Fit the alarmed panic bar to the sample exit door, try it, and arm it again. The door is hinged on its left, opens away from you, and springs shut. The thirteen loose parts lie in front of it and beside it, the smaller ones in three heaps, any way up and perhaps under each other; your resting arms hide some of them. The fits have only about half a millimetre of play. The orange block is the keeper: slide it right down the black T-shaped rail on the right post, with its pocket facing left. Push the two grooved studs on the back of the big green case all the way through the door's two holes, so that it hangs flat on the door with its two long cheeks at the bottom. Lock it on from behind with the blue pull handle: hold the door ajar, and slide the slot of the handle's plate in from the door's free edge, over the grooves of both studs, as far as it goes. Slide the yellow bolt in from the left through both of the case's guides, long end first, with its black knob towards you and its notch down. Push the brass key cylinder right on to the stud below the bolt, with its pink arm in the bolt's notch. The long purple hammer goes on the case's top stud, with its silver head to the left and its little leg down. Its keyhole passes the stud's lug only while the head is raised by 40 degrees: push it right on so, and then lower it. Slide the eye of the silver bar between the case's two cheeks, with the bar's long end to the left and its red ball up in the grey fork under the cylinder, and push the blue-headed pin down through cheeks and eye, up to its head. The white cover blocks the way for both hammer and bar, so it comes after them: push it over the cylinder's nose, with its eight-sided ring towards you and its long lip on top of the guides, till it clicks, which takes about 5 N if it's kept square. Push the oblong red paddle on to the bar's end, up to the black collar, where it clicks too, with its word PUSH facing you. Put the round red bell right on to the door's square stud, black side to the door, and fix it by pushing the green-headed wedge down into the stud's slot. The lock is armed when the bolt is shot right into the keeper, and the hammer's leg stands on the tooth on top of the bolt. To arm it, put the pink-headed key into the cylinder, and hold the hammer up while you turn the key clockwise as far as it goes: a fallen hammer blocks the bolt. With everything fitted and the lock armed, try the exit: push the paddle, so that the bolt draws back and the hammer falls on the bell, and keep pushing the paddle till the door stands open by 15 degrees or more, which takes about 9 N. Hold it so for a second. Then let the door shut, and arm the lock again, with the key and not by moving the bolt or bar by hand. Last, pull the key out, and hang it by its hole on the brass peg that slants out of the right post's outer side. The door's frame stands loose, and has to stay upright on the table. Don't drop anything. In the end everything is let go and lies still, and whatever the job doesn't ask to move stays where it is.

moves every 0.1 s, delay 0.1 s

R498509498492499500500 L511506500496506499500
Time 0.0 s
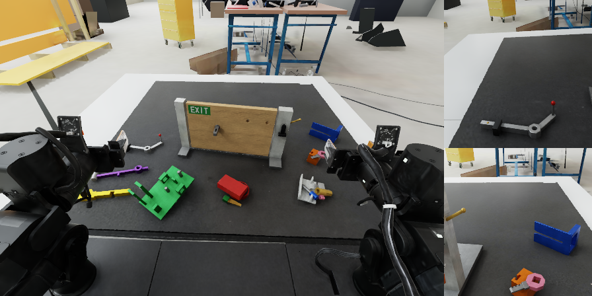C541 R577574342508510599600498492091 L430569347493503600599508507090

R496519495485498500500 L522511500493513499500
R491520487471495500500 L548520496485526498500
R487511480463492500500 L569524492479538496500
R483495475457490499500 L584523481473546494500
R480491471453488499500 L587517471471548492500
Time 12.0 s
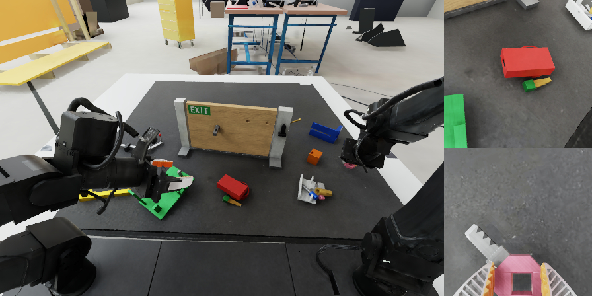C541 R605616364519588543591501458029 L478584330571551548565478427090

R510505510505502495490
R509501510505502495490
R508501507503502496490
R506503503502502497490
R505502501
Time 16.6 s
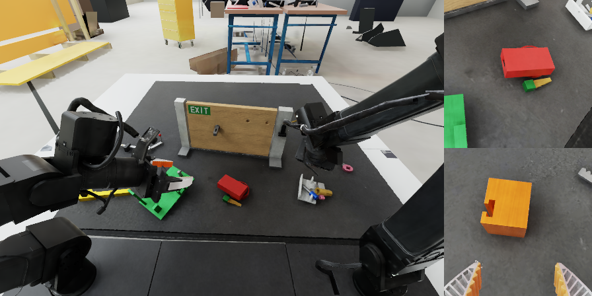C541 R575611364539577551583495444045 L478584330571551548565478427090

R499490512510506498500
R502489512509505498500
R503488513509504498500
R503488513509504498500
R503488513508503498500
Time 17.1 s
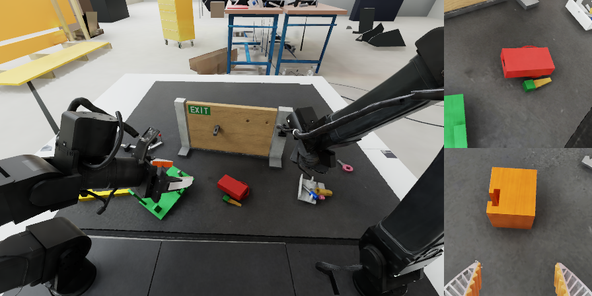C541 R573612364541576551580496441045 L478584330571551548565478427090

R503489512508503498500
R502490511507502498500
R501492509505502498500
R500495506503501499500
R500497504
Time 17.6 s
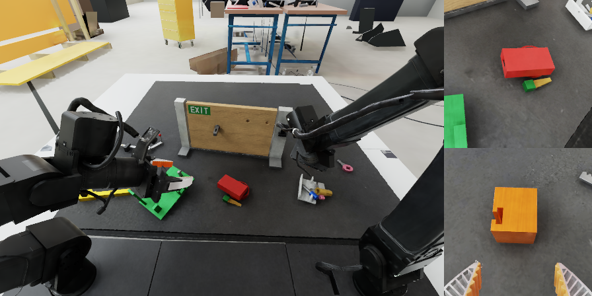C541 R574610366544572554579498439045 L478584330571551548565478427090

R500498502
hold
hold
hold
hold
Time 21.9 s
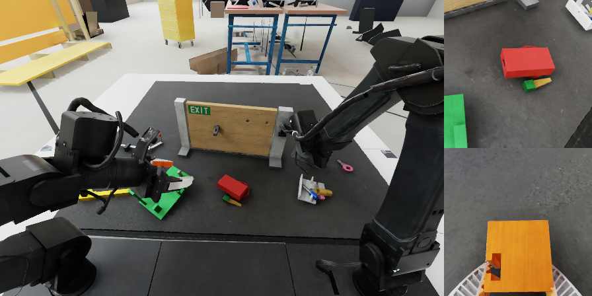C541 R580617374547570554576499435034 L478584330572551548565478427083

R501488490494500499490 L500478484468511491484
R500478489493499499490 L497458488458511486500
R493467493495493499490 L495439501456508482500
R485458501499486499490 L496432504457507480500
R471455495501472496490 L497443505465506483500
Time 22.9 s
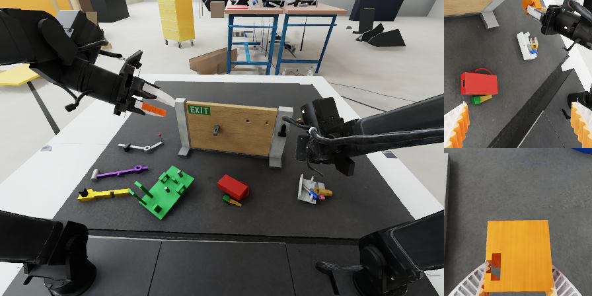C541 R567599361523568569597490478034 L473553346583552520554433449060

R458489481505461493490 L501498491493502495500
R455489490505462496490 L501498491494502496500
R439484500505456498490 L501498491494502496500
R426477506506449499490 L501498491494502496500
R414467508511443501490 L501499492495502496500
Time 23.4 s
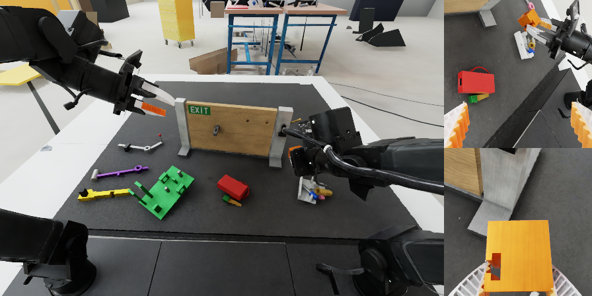C541 R553597353493566574596483524034 L473553346584551518553431450060

R408455511515439502490 L501499494496502497500
R406444508521438505490 L501500496498501498500
R408440503524438506490
R413439494527439508490
R417440488529440509490
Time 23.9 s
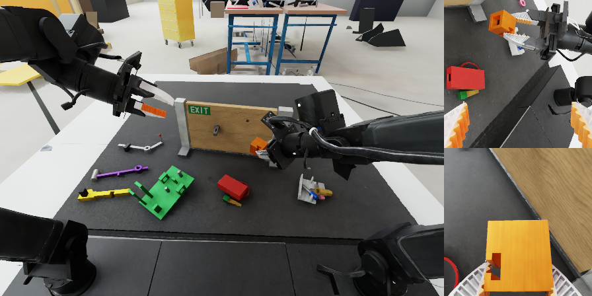C541 R523587355443559557556477580034 L474552344586549515550428452060

R423439481531441511490
R428439477533442512490
R437441474532447513490
R445444473531452514490
R457453476526461513490
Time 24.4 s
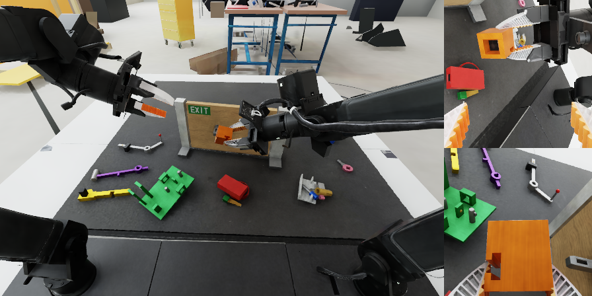C541 R502575351415543529509458590034 L474552344586549515550428452060

R466461480521469512490
R476470486514479510490
R483475491510486508490
R487478493507490506490
R489479494506491506490
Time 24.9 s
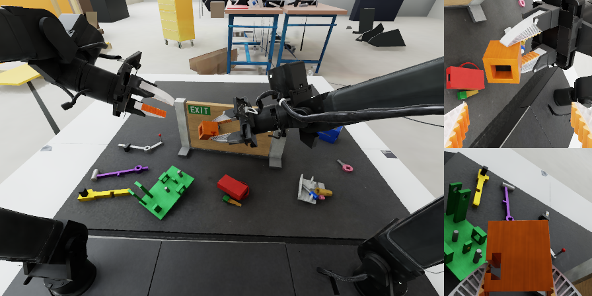C541 R494569348407534513491445583034 L474552344586549515550428452060

R489481495506492505490
R490483494505492505490
R490484494504493505490
R492485495504494504490
R494490496503496503490
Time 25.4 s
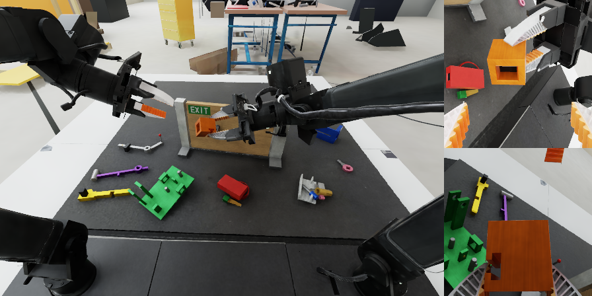C541 R493566347405531510489442580034 L474552344586549515550428452060

R497495498501498502490
hold
hold
hold
hold
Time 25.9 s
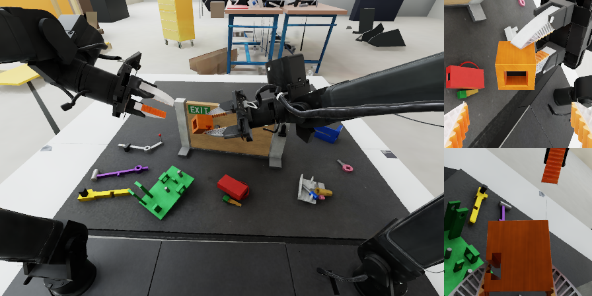C541 R491563346404528507488439578034 L474552344586549515550428452060

R501502501
R501502501
R501502501
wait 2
L503500506502499500500
L507499512504498500500
L514502515505497499500
L519505516505497499500
L521507513504498499500
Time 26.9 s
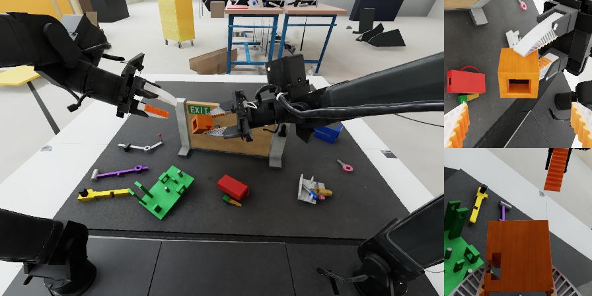C541 R491563346404528507488439579034 L477554345586548516550427453060

L520507512504498499500
L518505512504498499500
L517505511504498499500
L517504509503499500500
L517506506502500500500
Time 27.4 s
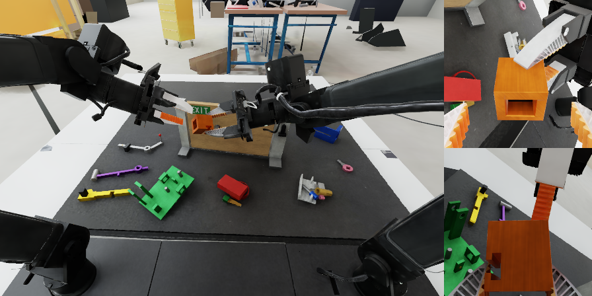C541 R491563346404528507488440579034 L484559346586548516549426454060

L516506507
L515507510
L512506509
L509507508501499501500
L506506507
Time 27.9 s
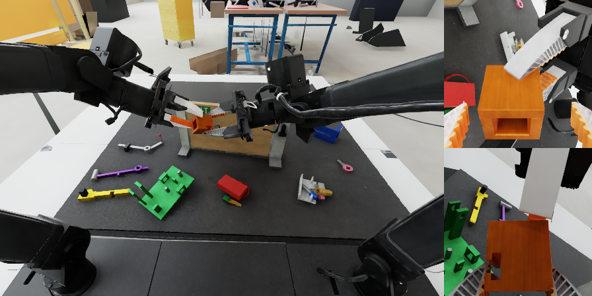C541 R491563346404528507488440579034 L488560345587548515549426453060

L504504507
L504503507
L504503507
L504503507
L504503507
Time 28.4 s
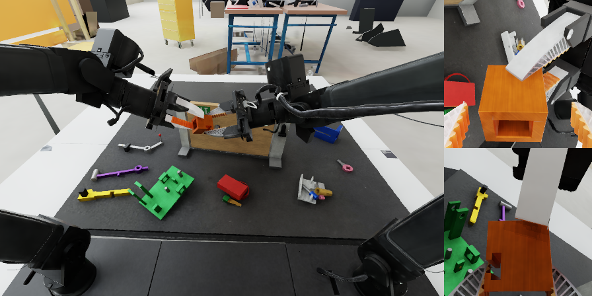C541 R491563346404528507488440579034 L488561346586548515549426454060

L503502506
L501500504
L501499503
hold
hold
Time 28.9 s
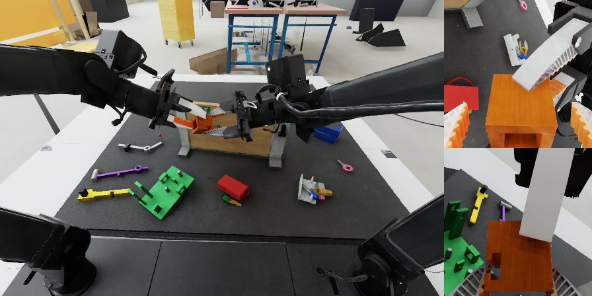C541 R491563346404528507488440579034 L489562347586549516550427453060

L500499500501501500460
L500499500501501500460
L500499500501501500479
L499500500500500500485
L499500500500500500484
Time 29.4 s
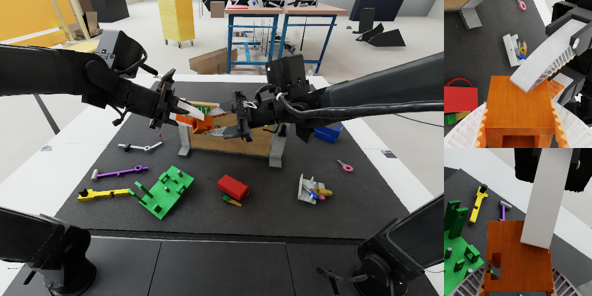C541 R491563346404528507488440579034 L489561347586548516549427453036

L499500500500500500484
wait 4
R500500500500500500527
R500500501500500500527
R500500501500500500520
hold
hold
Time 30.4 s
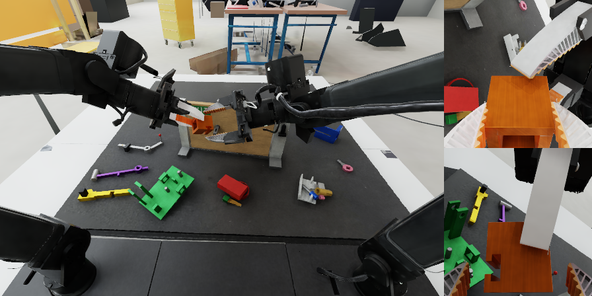C541 R491563346404528507488440579059 L489562347586548516549427453036

hold
R505501497499499499500
R510503494497498499500
R522501491496497498500
R532497488496496499500
R538492489496500498500
R538489491496503498500
R534494496489514495500
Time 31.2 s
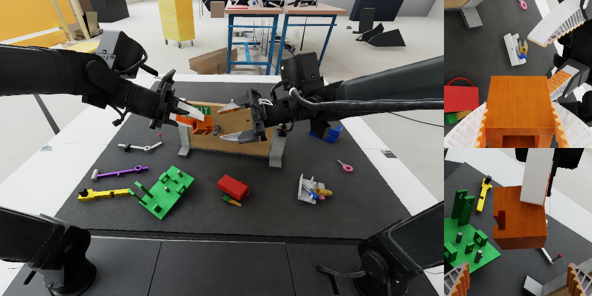C541 R502563347406532510490445583060 L489562347586549515550427453036

R532500502481524493500
R534503502474536491500
R540508502468546491500
R548510500467553494500
R554511498467556497500
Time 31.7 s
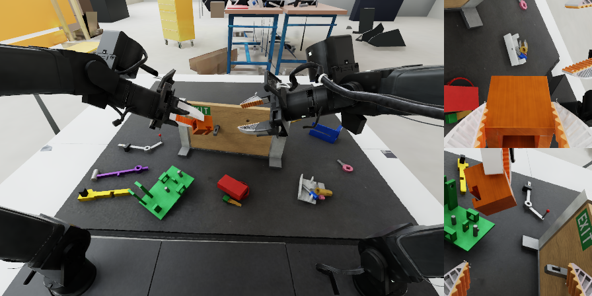C541 R513559348415541533516462591060 L489562347586549515550427453036

R559512495471557501500
R561511492474558504500
R561509489479555507500
R560506488484552509500
R552505489490543509500
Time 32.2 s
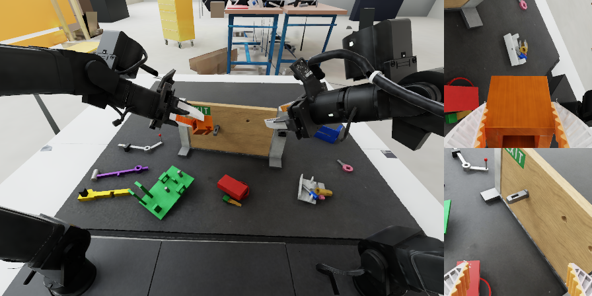C541 R532557345445552566571488569060 L489562347586549515550427453036

R543504489494534509500
R528503492497522506500
R516501495499512503500
R509501497500507501500 L500499500
R505502498500504500500
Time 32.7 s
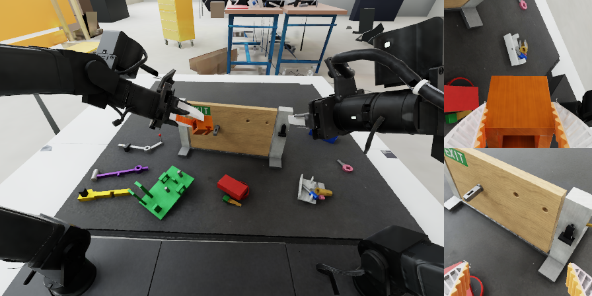C541 R543555341463551578590499544060 L489562347586549515550427453036

R504502499501503500500 L501497503505501500490
R504501499 L503495505508502500490
R504501499 L510492514521507500490
R504501499 L516489524533511499490
R503501500 L526488534547516500490
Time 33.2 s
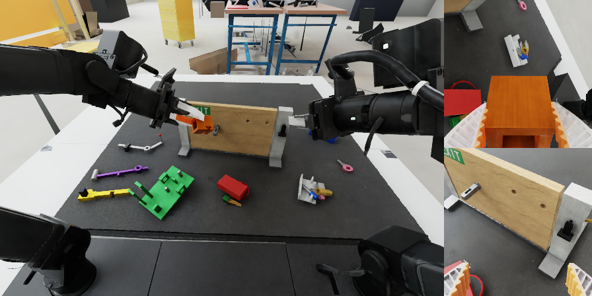C541 R544556341464552578591500542060 L490561348587547517547433442036

R502500500 L534490541555519500490
L539491542560520500490
L541488543563519500490
L542485540565518499490
R500498501 L542485539566517498490
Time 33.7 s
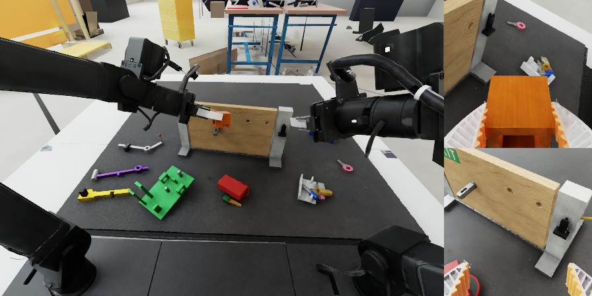C541 R545556341465551579591499541060 L502563357591539516528473408036

L542487536566515498490
L542489533566513497490
L543490529566511496490
L543490526567510495490
L542491522567509494490
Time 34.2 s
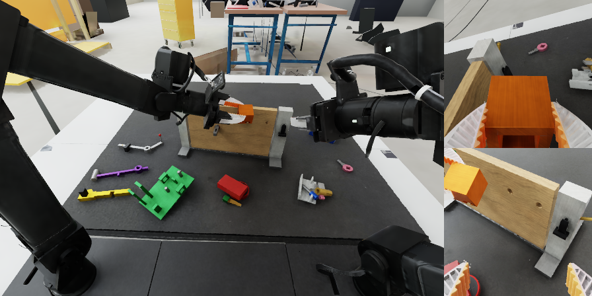C541 R545556341465551579591499541060 L518565363596526514503539408036

R499498500 L541491519567507493490
R499498500 L540493515566506491490
R499498500 L539495512564504490490
L536498508559503490490
L533500505555501490490
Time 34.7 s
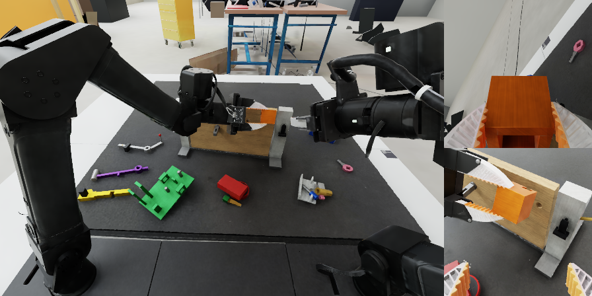C541 R545556341465551579591499541060 L533570363599511509494589455036

L527501504544500491490
L523503504535498493490
L515503506522496495490
L511504509513495496490
L507502511507495497490
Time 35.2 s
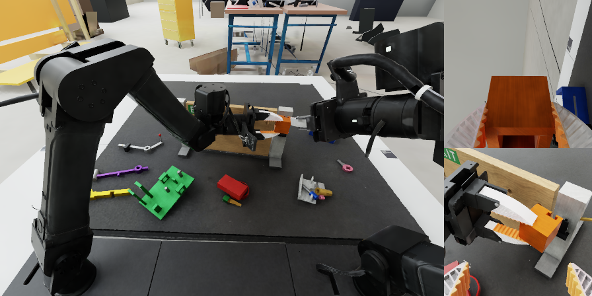C541 R545556341465551579591499541060 L541574360600503503497600494036

L505501512504494497490
L505500512503494497490
L504499512503494497490
L504500512503494497490
L504500511503494497490
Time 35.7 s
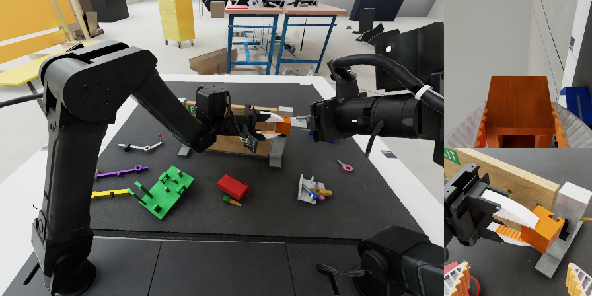C541 R545556341465551579591499541060 L542574360600503503498600497036

L504500510502495498490
L502499507501496499490
L501497504
L500498502
hold
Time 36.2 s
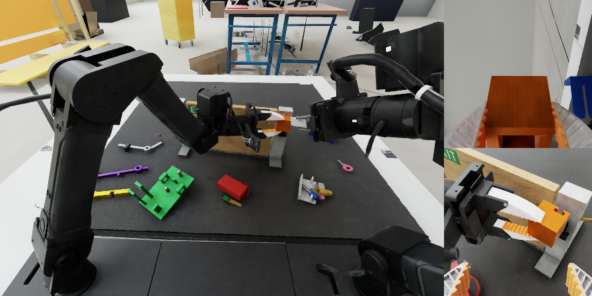C541 R545556341465551579591499541060 L543575363600501508499600500036

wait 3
L500501503
L500502506
L501503513
L501505518498500501490
L501507516
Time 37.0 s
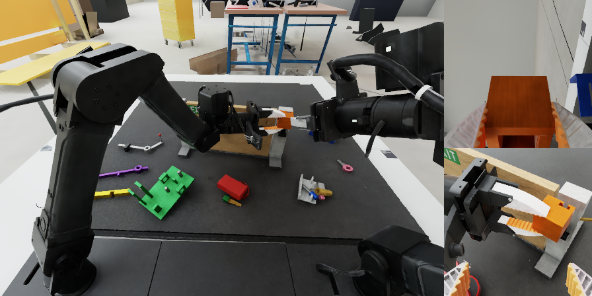C541 R545556341465551579591499541060 L545573365600499509501600502036

L498509515497500501490
L496513511496500502490
L495516507496501502490
L496514503496501502490
L496511502496501502490
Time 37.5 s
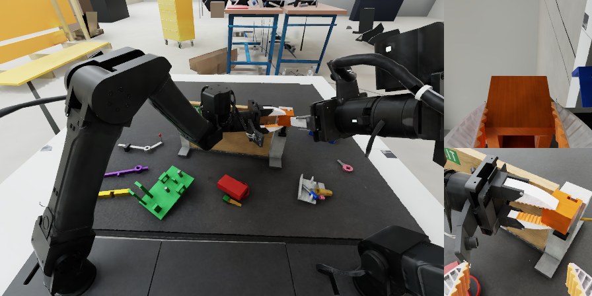C541 R545556341465551579591499541060 L545575369600499510501600502036

L496508502497501501490
L496507502497501501490
L495506502497501501490
L495506502497501501490
L495506502497501501490
L496505502
L496505501
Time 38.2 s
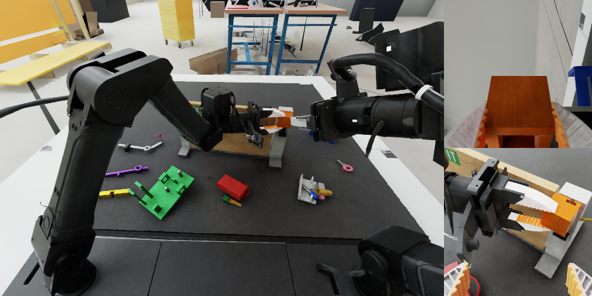C541 R545556341465550579591499541060 L545576369599499510501600501036

L497505500
L499504498
L500503498
L500502498
L500502499
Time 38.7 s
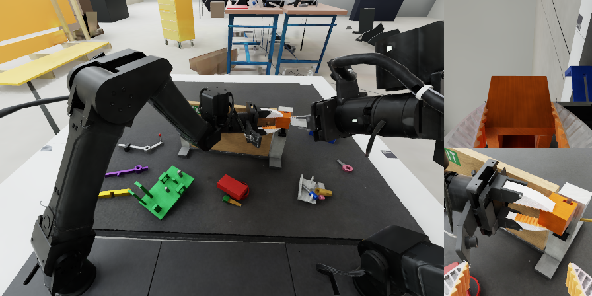C541 R545556341465550579591499541060 L544577370600500509500600499036

L500502499
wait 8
L500502500
L500503501
L500504502500501500490
L500505503
L500505503
L500502504
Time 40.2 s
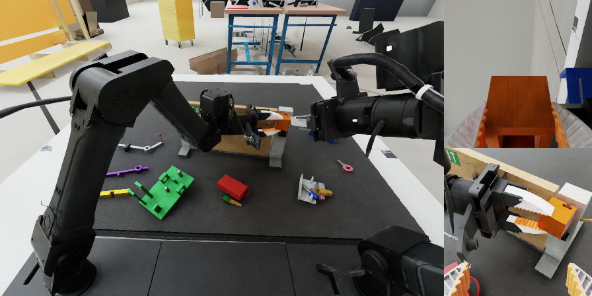C541 R545556341465550579591499541060 L544579369600501508499600498036

L500499504
L500498505503500498490
L500497505503499498490
L500495505503499498490
L500493505503499497490
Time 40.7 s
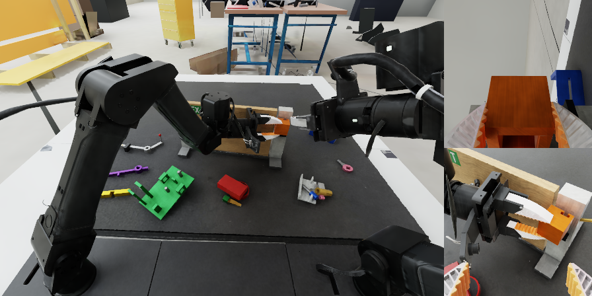C541 R545556341465550579591499541060 L544582369600503508498600496036

L500492505503499497490
L500492505504499497490
L500492505503499498490
L500492505503499498490
L500492505503499498490
L500493505503499498490
L500493505503499498490
L500492504503499498490
L500493503503499498490
L500493503503499498490
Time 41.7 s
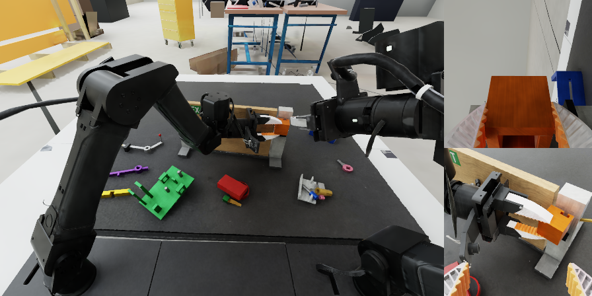C541 R545556341465550579591499541060 L544582369600502507498600496036

L500493503503499498490
L500494503
L501495503
L501496503
L501496503
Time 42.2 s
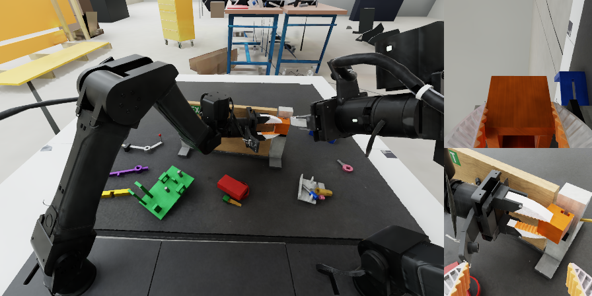C541 R545556341465550579591499541060 L544581369600501506499600497036

L500496503
L500496503
L501496503
L500496503
L501496503
L501496503
L500496503
L500496503
L500496503
L500496503
L501496503
L501496503
L500496503
L500496503
L501496503
L500496503
L500496503
L500496503
L501496503
L500496503
L500496503
L500496503
L501497503
L501497503
L500498502501499500490
L500499503
L500500502
L500501503500500500490
L500503503
L500505503
L500508502499499501490
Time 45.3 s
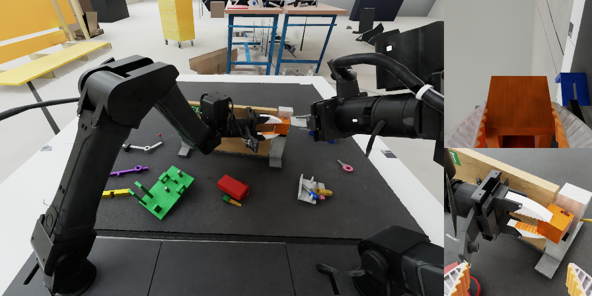C541 R545556341465550579591499541060 L544581369600500505500600498036

L500511502498498502490
L500512503497498503490
L500514503496498503490
L501513502496498503490
L500513503496498503490
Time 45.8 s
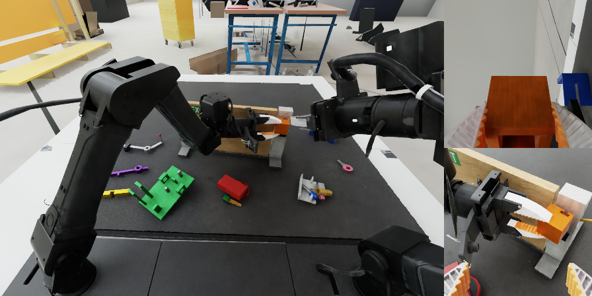C541 R545556341465550579591499541060 L544582369600499504501600499036

L500513503496498503490
L501513502496498503490
L501513503496497504490
L501513503495497504490
L501513503495497504490
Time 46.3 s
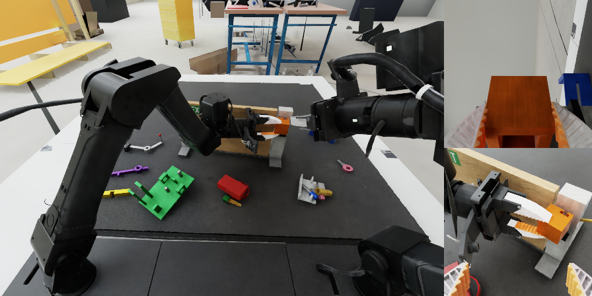C541 R545556341465550579591499541060 L544582369600499504501600500036

L501513503495497504490
L500513503495497504490
L501513503495497504490
L501513502495497504490
L501513503495497504490
L501513503495497504490
L501512502495497504490
L501511502496497504490
L502509501496497503490
L503507500496497503490
L502504499497497503490
L502502499497497503490
L502500499497497502490
L502498499497497502490
L502496499497497502490
L502494499497497502490
L501492501497496502490
L500490504497496502490
L500488504498496502490
L501486504498496502490
L501486504498496502490
L501486504498496502490
L501486504498496501490
L501487504498496501490
L501486504499496501490
L501486504499496501490
L501486504499496501490
L501487504499496501490
L501487504499496501490
L501486504499496501490
L501487504499496501490
L501486504499496501490
L501486504499496501490
L501487504499496501490
L501487504499496501490
L501486504499496501490
L501486504499496501490
L501487504499496501490
L501487504499496501490
L501487504499496501490
L501486504499496501490
L501486504499496501490
L501486504499496501490
L501486504499496501490
L501487504499496501490
L501486504499496501490
L501486504499496501490
L501486504499496501490
L502486502499496501490
L503486499500496500490
L502487497499496501490
L502489494499496501490
L501489495498495501490
L501488495498495502490
L501485495498496502490
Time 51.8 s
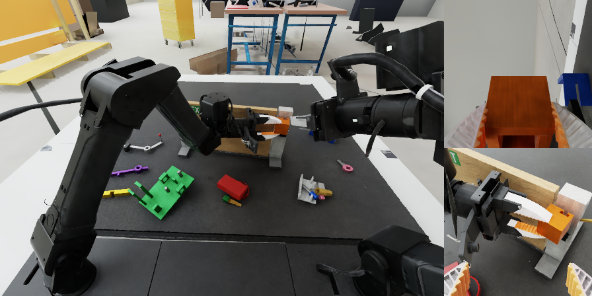C541 R545556341465550579591499541060 L544582369600499504501600499036

L502482495498496502490
L502482498499496501490
L501481500500496500490
L501481501500496500490
L501480502501496500490
